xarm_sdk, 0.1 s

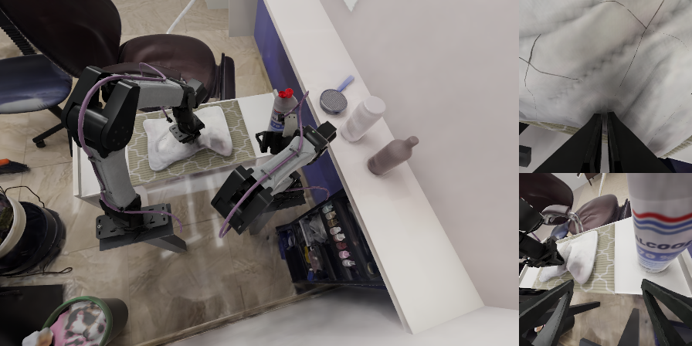R 162 -237 140, 75 32 -57, 10 -92 -38, 89. L 255 24 33, -3 1 -100, 46 -89 -3, 6. Camera -209 -23 780, 35 -21 -91, -25 -96 13
right.set_servo_cartesian([162.2, -237.4, 139.7, -146.4, -46.6, -19.4])
right.set_gripper_position(845)
left.set_servo_cartesian([254.8, 24.4, 32.5, -178.5, 1.2, 27.3])
left.set_gripper_position(55)

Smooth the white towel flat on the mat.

right.set_servo_cartesian([167.9, -264.4, 151.3, -150.3, -59.4, -20.7])
right.set_gripper_position(850)
left.set_servo_cartesian([258.6, 20.4, 28.7, -179.4, 0.5, 27.1])
left.set_gripper_position(0)
